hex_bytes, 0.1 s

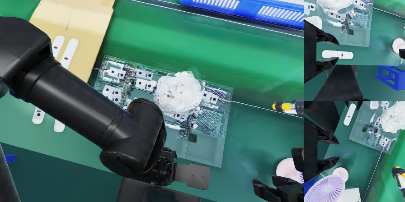R 323 558 -78, -2 98 17, 99 0 13, 49. L 67 627 -39, 32 95 -5, -18 1 -98, 47. Camera 692, 1 96 27, 100 -1 0

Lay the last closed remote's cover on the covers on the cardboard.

8008008008008008007AC7FA81D81A7F880F81A7DC
